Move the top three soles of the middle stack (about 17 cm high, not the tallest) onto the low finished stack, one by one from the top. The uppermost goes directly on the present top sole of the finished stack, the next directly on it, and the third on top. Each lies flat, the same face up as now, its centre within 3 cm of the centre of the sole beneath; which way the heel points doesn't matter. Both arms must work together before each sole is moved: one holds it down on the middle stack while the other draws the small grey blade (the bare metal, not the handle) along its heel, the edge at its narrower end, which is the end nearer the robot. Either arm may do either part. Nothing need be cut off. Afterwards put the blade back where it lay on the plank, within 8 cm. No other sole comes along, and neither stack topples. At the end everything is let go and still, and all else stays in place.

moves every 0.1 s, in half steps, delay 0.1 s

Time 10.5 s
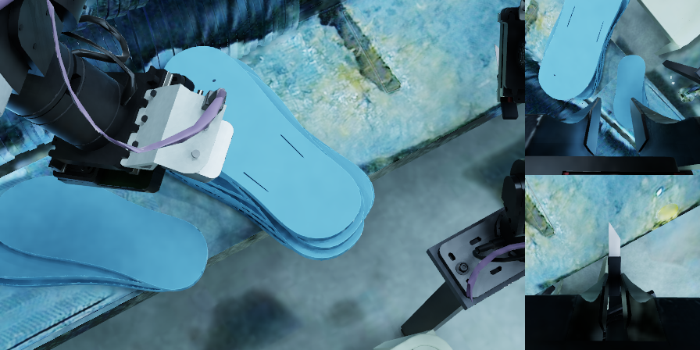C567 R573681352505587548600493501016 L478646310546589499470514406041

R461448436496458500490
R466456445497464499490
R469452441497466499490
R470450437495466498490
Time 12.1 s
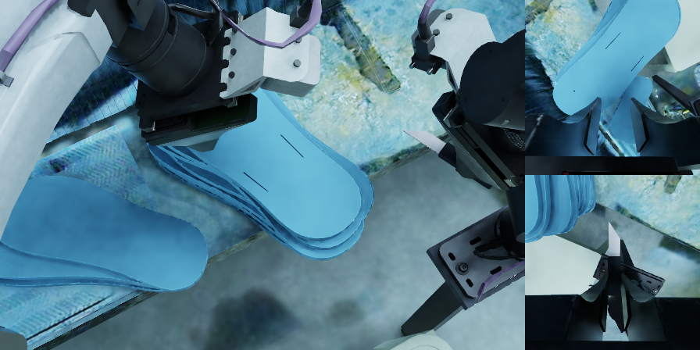C567 R551657318467589531562495578016 L493649321544590499494502400041

R492460469506484500490 L540528544496484502500
R483466464505484502490 L532538536498488501500
R478474462505482502490 L524544531501490502500
R478474462506482504490 L518542529501492502500
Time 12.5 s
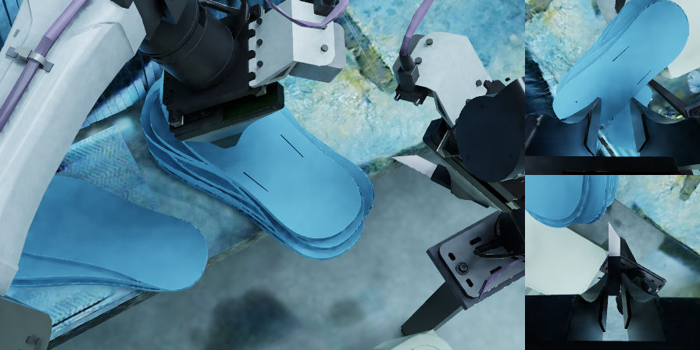C567 R547653310464590526549494587016 L497652324544590499500499400041

R466480460505484502490 L516548524499494503500
R453486454502484506490 L514548524
R450484458501486508490 L512546523
R438482460496494510490 L511544521
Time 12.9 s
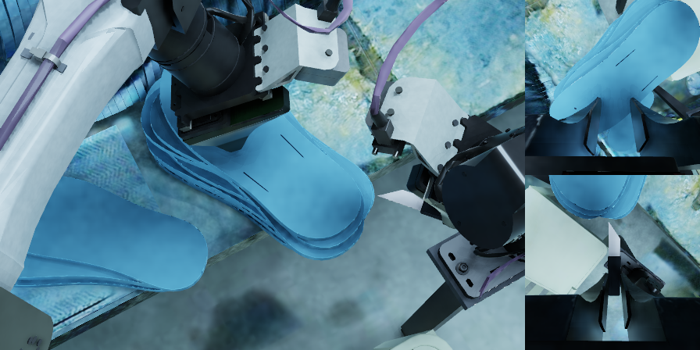C567 R544653303465591523537491592016 L498657325543590498501497400041

R437478467494502511490 L511536521
R438478471491506510490 L510536520
R452480478493506509490 L509534518
R461480484492510507490 L509534518
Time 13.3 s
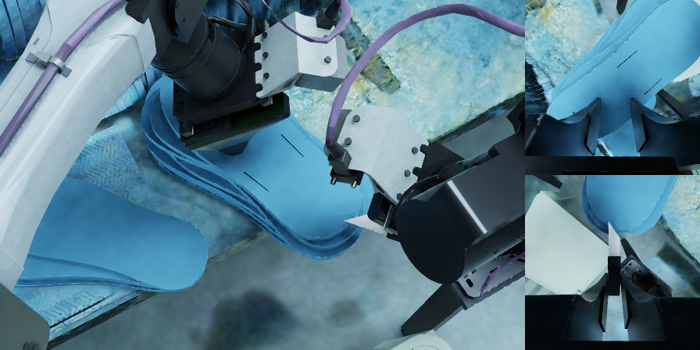C567 R535654298465591523537491593016 L498659325544590499502498400040

R465478488492514507490 L509534518
R466476490492516506490 L509532518
R468480491492518506490 L509532516
R473482492492518506490 L509532516
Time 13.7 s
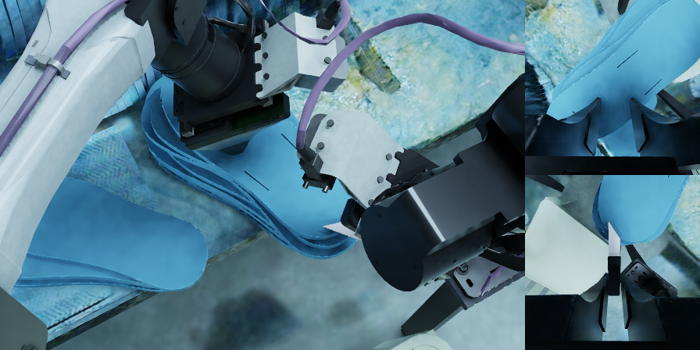C567 R531654296466591523540492591017 L498659325544590500502499400040

R475482491490518506490 L509532516
R475480491492518506490 L506532515
R475480491492518506490 L506532515
R480480493492514507490 L508532514
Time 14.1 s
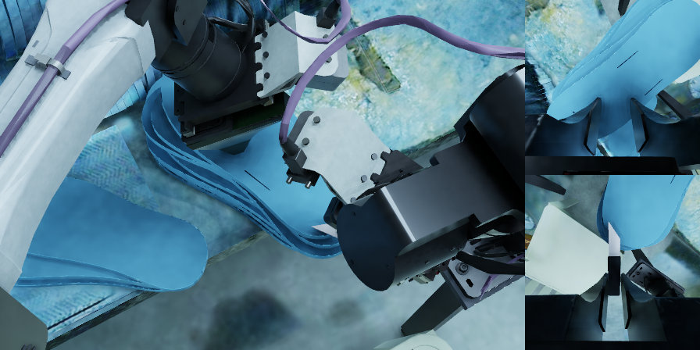C567 R528653295468592523545494589017 L498659325544590500503499400040

R487482495494512507490 L506532515
R492482497494510507490 L506532515
R492482497496508506490 L506532515
R492482497496508506490 L506532515
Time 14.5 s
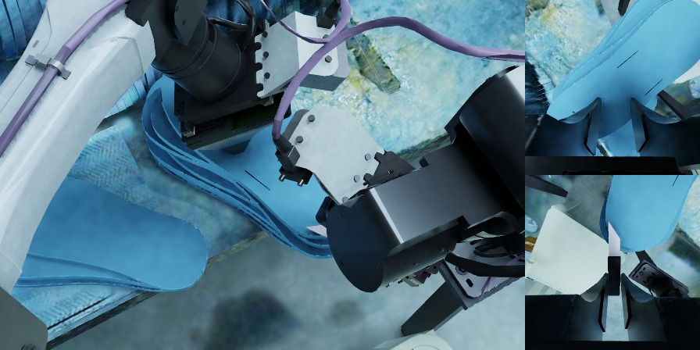C567 R526653295468592522547495588017 L498659325544590500503499400040

R493482499496506506490 L506532515
R496486500498506505490 L506532515
R499494503 L506532515
R502496504 L506532515
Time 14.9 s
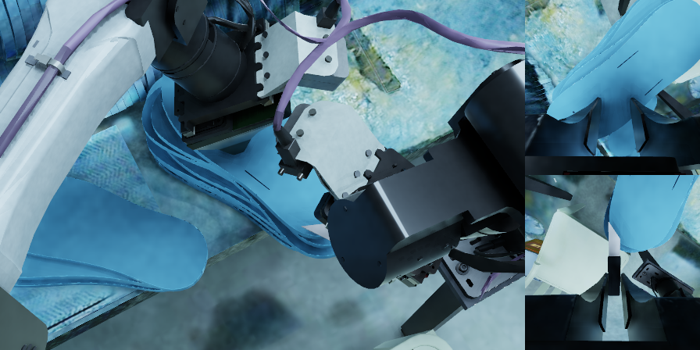C567 R525651294466592521550498587017 L498659325544590500503499400040

R502498504 L506532515
R502498504 L506532515
R504500505 L506532515
R504500505 L506532515
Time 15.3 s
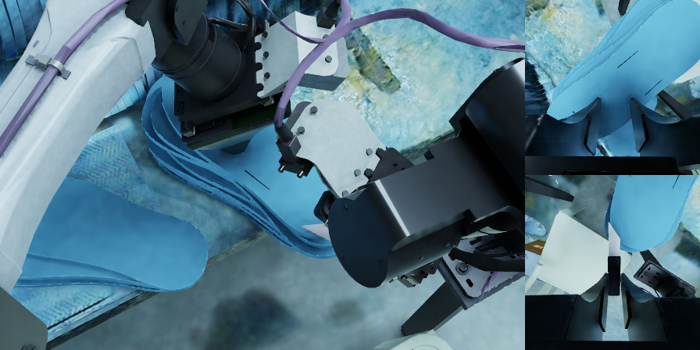C567 R525651294466592521551499586017 L498659325544590500503499400040

R503500503 L506532515
L506532515
R505514507504500494506 L505532511
R510526509506502489500 L503532507
R510532509507500486500 L503532507
R510536509509500485500 L504532509
R510534509507500486500 L504532509
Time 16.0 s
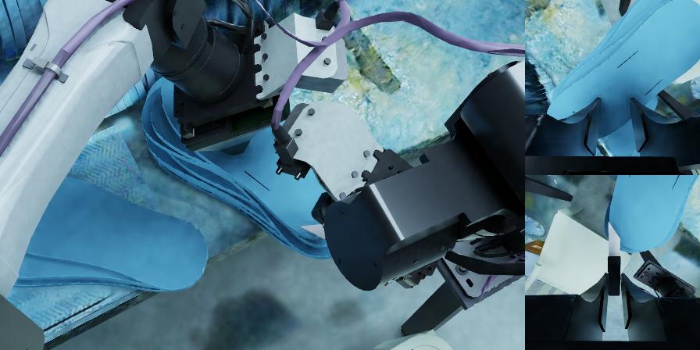C567 R525652294467592522551498586017 L498659325545590501503500400040

R512530508508500488500 L504532509
R518524512510488487500 L504532509
R524522516514474486500 L504532509
R535522522516464487500 L504532509
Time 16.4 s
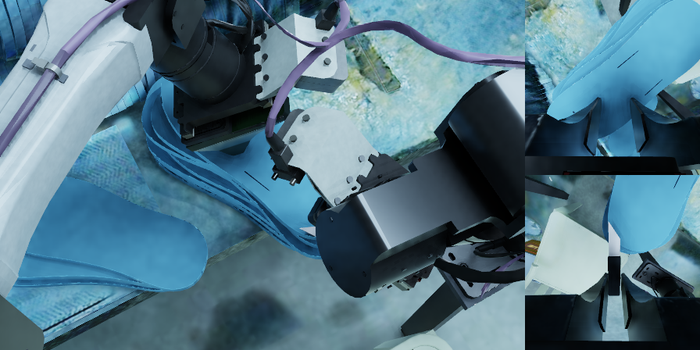C567 R525653294469592523550495587017 L498659325545590501503500400040

R543520526518456486500 L504532509
R550516532518452491500 L504532509
R549510534517450493500 L504532509
R547512537519448492500 L504532509
